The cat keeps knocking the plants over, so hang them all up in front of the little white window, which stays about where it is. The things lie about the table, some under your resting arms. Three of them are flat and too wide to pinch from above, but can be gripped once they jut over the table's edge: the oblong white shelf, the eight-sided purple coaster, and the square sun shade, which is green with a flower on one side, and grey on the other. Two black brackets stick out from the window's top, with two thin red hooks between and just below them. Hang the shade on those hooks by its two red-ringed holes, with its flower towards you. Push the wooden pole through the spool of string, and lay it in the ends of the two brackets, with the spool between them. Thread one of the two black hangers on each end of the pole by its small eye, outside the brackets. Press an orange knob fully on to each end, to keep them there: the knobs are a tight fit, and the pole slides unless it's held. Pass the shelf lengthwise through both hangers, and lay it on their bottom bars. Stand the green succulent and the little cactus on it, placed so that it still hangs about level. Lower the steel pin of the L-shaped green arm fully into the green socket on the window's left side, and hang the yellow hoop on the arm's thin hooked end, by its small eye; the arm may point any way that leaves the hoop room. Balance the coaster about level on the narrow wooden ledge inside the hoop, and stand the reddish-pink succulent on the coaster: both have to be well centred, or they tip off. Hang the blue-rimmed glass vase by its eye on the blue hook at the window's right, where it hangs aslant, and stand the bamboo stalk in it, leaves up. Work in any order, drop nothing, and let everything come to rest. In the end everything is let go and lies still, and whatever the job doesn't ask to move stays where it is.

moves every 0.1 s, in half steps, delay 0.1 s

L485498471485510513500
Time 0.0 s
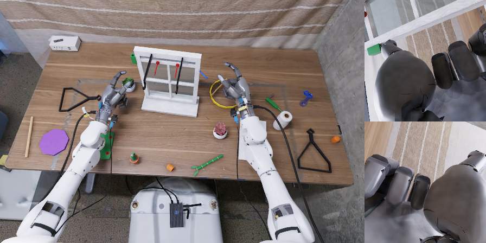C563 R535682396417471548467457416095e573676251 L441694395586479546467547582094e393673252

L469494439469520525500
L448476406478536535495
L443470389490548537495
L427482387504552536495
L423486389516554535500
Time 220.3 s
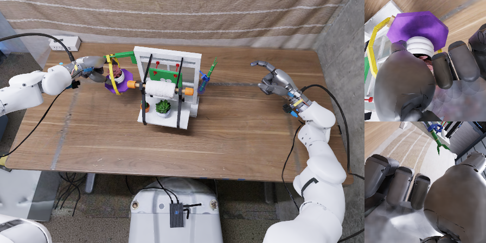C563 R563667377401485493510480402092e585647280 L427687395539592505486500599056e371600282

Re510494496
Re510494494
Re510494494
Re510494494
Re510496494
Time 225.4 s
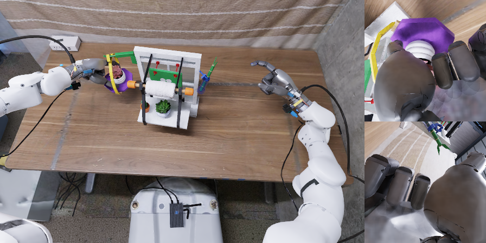C563 R563667377401485494509480402092e585648280 L428689394544590502491502600071e372602283

Re510496494 L500496502
Re510496494
Re510496494
Re510496494
Re510496494
Re510496494
Re510498492 L480494499
Re510498492 L460490498
Re510498492 L436488499
Re510498494 L426488495
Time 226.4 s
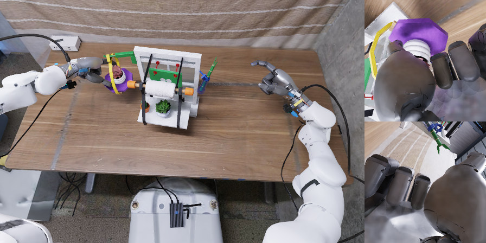C563 R564667377401485494509480402092e585648280 L422687394544590502491502600071e371603282

Re510498494 L420488496500498500505
Re510498494 L420488496500498500505
Re510496494 L438492497
Re510496494 L442492497500498502515
Re510496494 L444492495500500502515
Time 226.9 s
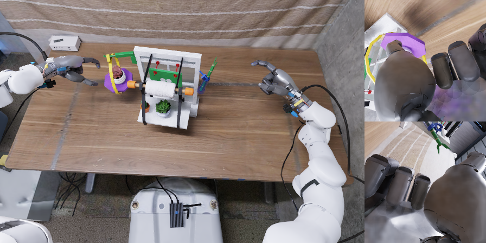C563 R564667377401485494509480402092e585648280 L406684393544590503491501600082e368603278

Re510498494 L442492497500498500508
Re510498494 L452494498
Re510498494 L468498497
Re510498494 L474498497
Re510498494 L478498497
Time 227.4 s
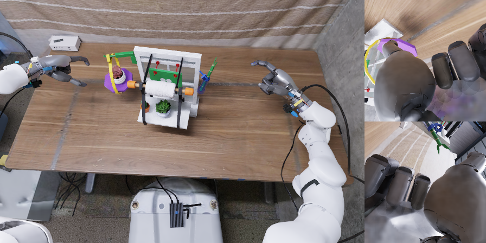C563 R564667377401485494509480402092e585648280 L396682392544590503491501600089e368604277

Re510496494 L478498499
Re510496494 L482498499
Re510496494 L484498499
Re510496494 L484498499
Re510496494 L484500499
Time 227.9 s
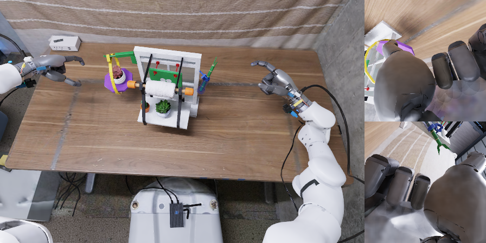C563 R564667377401485494509480402092e585648280 L391681392544590503490501600089e368605278

Re510496494 L488500499
Re510496494 L496502500
Re510496494
Re510496494
Re510496494
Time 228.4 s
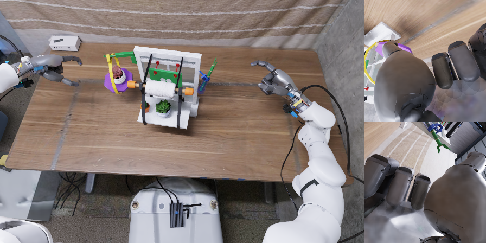C563 R563667377401485494509480402092e585648280 L390681392544590503490501599089e368605278

Re510496494
Re510496494
Re510496494
Re510496494
Re510496494
Re510496494
Re510498492
Re510498492
Re510498494
Re510496494
Re510496494
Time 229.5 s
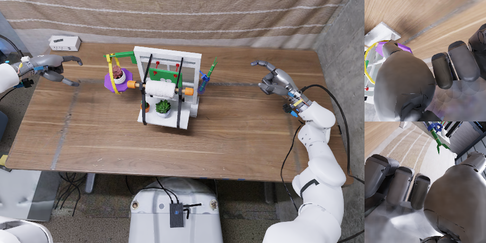C563 R564667377401485494509480402092e585648280 L390681392544590503490501599089e368605278

done
